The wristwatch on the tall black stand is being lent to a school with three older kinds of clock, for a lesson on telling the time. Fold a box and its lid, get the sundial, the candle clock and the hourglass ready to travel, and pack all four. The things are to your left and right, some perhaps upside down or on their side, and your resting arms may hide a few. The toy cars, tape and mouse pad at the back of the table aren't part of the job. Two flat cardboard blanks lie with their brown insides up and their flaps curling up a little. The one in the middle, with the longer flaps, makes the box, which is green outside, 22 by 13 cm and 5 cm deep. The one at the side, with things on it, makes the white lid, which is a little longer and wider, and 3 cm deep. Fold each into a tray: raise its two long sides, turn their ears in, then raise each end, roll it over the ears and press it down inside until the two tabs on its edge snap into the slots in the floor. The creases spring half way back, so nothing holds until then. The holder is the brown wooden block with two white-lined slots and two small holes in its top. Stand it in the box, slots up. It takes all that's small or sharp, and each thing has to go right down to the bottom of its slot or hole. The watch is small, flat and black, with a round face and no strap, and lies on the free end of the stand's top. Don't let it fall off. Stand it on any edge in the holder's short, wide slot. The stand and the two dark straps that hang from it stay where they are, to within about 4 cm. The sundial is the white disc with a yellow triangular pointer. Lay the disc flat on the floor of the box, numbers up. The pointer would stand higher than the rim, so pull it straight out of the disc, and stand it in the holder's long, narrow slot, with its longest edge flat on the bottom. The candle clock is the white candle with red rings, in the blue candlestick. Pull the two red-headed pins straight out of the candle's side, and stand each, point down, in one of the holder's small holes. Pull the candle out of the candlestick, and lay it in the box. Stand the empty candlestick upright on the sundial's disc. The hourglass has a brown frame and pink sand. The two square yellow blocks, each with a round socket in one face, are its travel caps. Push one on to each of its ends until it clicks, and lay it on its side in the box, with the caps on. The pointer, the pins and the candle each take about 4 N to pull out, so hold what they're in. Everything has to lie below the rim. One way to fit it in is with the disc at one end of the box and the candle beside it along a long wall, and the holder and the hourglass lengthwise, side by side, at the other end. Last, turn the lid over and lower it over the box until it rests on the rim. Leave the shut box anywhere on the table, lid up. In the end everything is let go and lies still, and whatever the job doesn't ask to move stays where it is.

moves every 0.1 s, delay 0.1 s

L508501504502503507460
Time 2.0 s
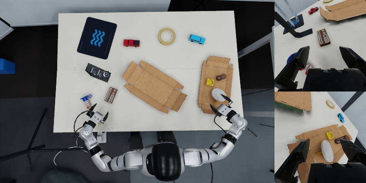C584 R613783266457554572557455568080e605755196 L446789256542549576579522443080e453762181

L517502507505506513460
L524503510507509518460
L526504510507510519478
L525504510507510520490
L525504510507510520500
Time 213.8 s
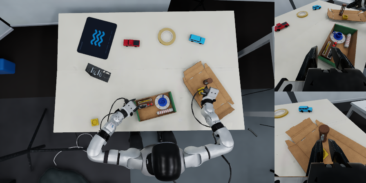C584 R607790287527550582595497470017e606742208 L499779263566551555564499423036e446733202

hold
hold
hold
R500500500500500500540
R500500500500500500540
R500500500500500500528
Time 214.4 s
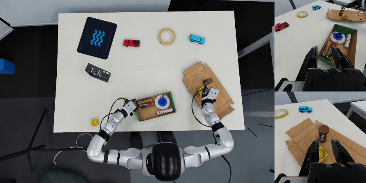C584 R607789287527550582595496470041e606742208 L499779263566551555564499423036e446733202

R500500500500500500508
hold
hold
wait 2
R501503505501503500500
R501505510501505500500
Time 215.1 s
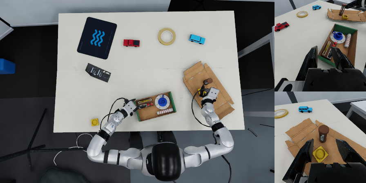C584 R607789287528550582595497470058e606743209 L499779263566551555564499423036e446733202

R503507513500506500500
R504510512499506499500
R504508507499504499500
R504507506
R504506506
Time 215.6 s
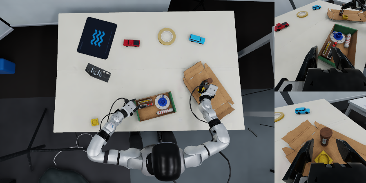C584 R608792292533550580593499462058e604747213 L499779263566551555564499423036e446733202

R502506507
R501505504e496510501
R501505504e496510501
R501504506
R502502508
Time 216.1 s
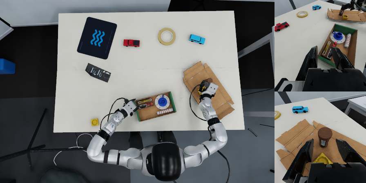C584 R609794294534550579592498462058e602750214 L499779263566551555564499423036e446733202

R501503507
R500502505
R499503502
R498502501
R497502500
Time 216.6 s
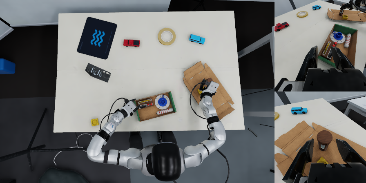C584 R610794296535550579592498461058e601751215 L499779263566551555564499423036e446733202

R497502500
R497502501
R497501501
hold
hold
hold
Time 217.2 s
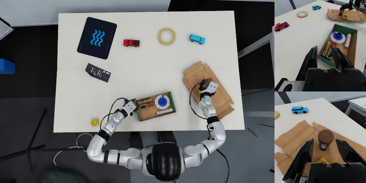C584 R610795296534550580592497462058e601751216 L499779263566551555564499423036e446733202

R500500500500500500460
R500500500500500500460
R500500500500500500460
R500500500500500500470
R500501500500500500470
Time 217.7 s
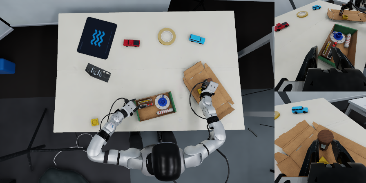C584 R610795296534550580593497462031e601751215 L499779263566551555564499423036e446733202

R500500500500501500470
R500490500
R500480500
R496478494500494501490
R493480489501489501490
R488489483500484502490
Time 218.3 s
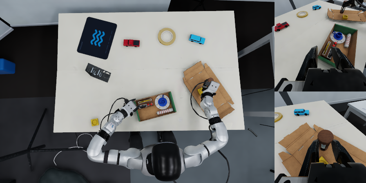C584 R610789295532550581594495466031e603747214 L499779263566551555564499423036e446733202

R483495483501482502490
R489496490502488502490
R490495492502489502490
R493494492502489501490
R495495489501489500490
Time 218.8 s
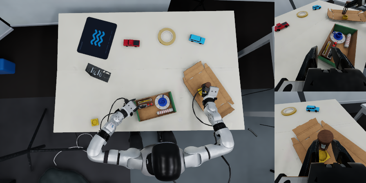C584 R604789288513551585599498486031e607742207 L499779263566551555564499423036e446733202

R496495494502493500490
R497495496502494500490e502499493
R497496496502494500490e502500493
R498496495501493500490
R496495495501493500490
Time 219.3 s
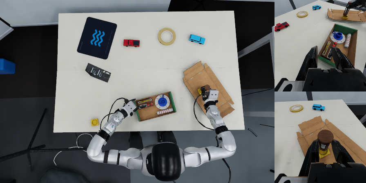C584 R602788285502551586600498499031e608740204 L499779263566551555564499423036e446733202

R498496494501494499490
R498496495502495499490
R500496498502497500490
R502496500
R503497501
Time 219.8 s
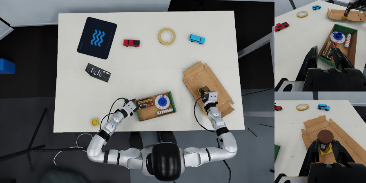C584 R599788282495551586600498507031e608738202 L499779263566551555564499423036e446733202

R504497501
R504497501
R503498500
R502499500
hold
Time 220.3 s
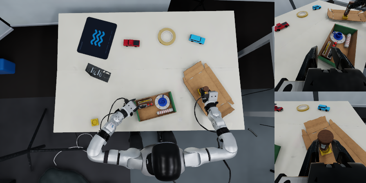C584 R600787283495550587600498507031e608738202 L499779263566551555564499423036e446733202

hold
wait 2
R502502499500498499490
R504504497500495499490
R506505497500494499490
R504508497499496499490
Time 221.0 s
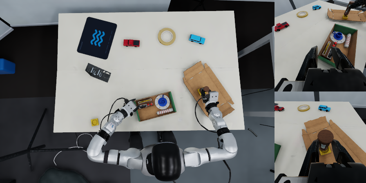C584 R600788282492549587599498510031e608738202 L499779263566551555564499423036e446733202

R502509498
R499508499
R499504500
hold
hold
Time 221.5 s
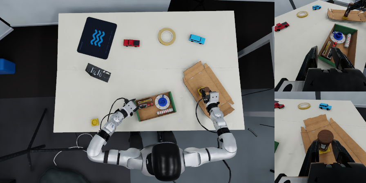C584 R601790282490550586599498513031e608739202 L499779263566551555564499423036e446733202

R499502499
hold
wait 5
R500500503
R500500505
R501501503
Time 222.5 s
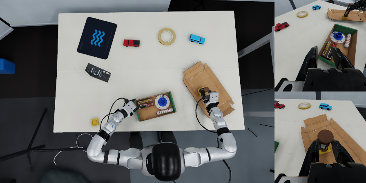C584 R601790282490549586599498513031e608740202 L499779263566551555564499423036e446733202

R502503500
R501505499
R501507499
R500508499
R501509499
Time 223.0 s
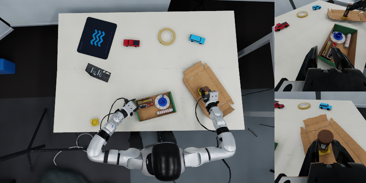C584 R601791283490549587599498513031e608741203 L499779263566551555564499423036e446733202

R501512498
R501512497
R501512495497500500490
R500511494496500500490
R500511494495500500490
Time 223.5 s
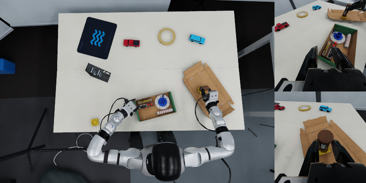C584 R601791285490546588599497513031e608743203 L499779263566551555564499423036e446733202

R500512493495500500490
R501512493495500500490
R500511494496500500490
R500510494496500500490
R500510494496500500490
R500510494496500500490
R500510494496500500490
R500510494496500500490
R500510494496500500490
R500510494496500500490
R500510494496500500490
R500510494496500500490
R500510494496500500490
R500503494496500500490
R500496494496500500490
R501490494496501500490
